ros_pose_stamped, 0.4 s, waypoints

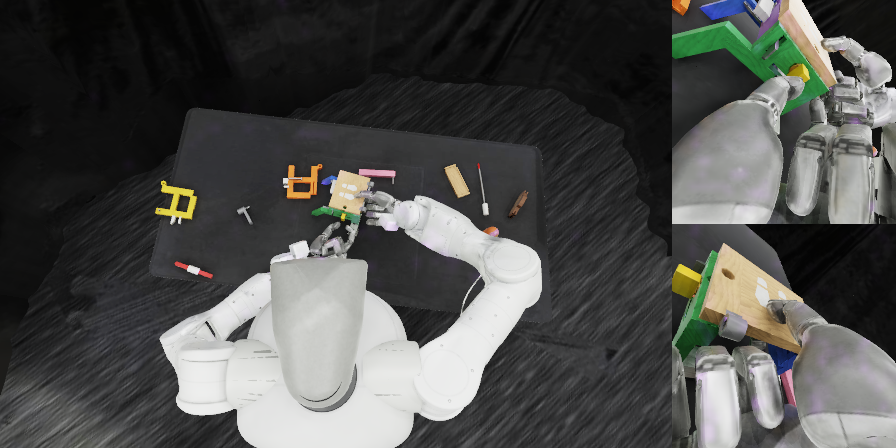R 496 -73 110, 28 96 -2, 2 2 100, 10, tips -40 -86 194, -40 -102 194, -24 -78 98, -3 -82 92, 18 -87 80. L 407 -34 90, 92 -35 17, -36 -93 7, 18, tips -42 79 195, -42 104 194, -25 75 101, -5 78 96, 15 80 86. Camera 42 -27 1288, 30 1 -96, 2 -100 -1
right_pose: {position: {x: 0.4960, y: -0.0729, z: 0.1096}, orientation: {x: 0.107, y: 0.708, z: 0.692, w: 0.096}}
right_gripper: {position: 0.0097}
right_thumb: {thumb_x: -0.0396, thumb_y: -0.0862, thumb_z: 0.1939}
right_index: {index_x: -0.0396, index_y: -0.1020, index_z: 0.1943}
right_middle: {middle_x: -0.0236, middle_y: -0.0780, middle_z: 0.0982}
right_ring: {ring_x: -0.0026, ring_y: -0.0816, ring_z: 0.0919}
right_little: {little_x: 0.0175, little_y: -0.0867, little_z: 0.0802}
left_pose: {position: {x: 0.4072, y: -0.0340, z: 0.0895}, orientation: {x: 0.639, y: -0.091, z: 0.746, w: 0.164}}
left_gripper: {position: 0.0176}
left_thumb: {thumb_x: -0.0424, thumb_y: 0.0794, thumb_z: 0.1946}
left_index: {index_x: -0.0422, index_y: 0.1036, index_z: 0.1941}
left_middle: {middle_x: -0.0254, middle_y: 0.0749, middle_z: 0.1006}
left_ring: {ring_x: -0.0052, ring_y: 0.0776, ring_z: 0.0960}
left_little: {little_x: 0.0152, little_y: 0.0804, little_z: 0.0858}

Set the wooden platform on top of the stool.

right_pose: {position: {x: 0.4965, y: -0.0727, z: 0.1058}, orientation: {x: 0.106, y: 0.709, z: 0.691, w: 0.095}}
right_gripper: {position: 0.0000}
right_thumb: {thumb_x: -0.0397, thumb_y: -0.0860, thumb_z: 0.1940}
right_ring: {ring_x: -0.0027, ring_y: -0.0817, ring_z: 0.0918}
left_pose: {position: {x: 0.4075, y: -0.0341, z: 0.0897}, orientation: {x: 0.636, y: -0.094, z: 0.748, w: 0.166}}
left_gripper: {position: 0.0196}
left_thumb: {thumb_x: -0.0421, thumb_y: 0.0800, thumb_z: 0.1943}
left_index: {index_x: -0.0419, index_y: 0.1028, index_z: 0.1937}
left_little: {little_x: 0.0152, little_y: 0.0805, little_z: 0.0857}
